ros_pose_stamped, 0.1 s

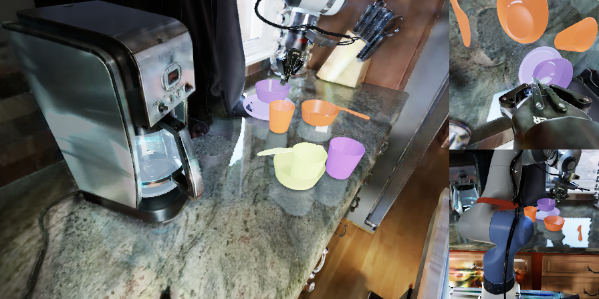R 657 -231 90, 3 25 -97, 19 95 25, 2. Camera 257 546 422, 53 -60 -60, -75 -66 1
pose: {position: {x: 0.6575, y: -0.2311, z: 0.0903}, orientation: {x: 0.096, y: 0.987, z: 0.127, w: 0.004}}
gripper: {position: 0.0020}

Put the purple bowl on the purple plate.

pose: {position: {x: 0.6622, y: -0.2276, z: 0.0902}, orientation: {x: 0.088, y: 0.987, z: 0.130, w: 0.010}}
gripper: {position: 0.0002}
